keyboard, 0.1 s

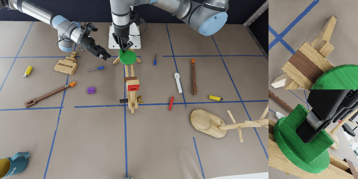R -125 532 444, 82 37 -43, -9 -65 -75, 83. L -40 500 479, 0 100 0, 75 -1 -66, 11. Camera 703, 4 91 41, 100 -5 0

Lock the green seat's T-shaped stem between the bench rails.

L> d1 w1 e2 x11
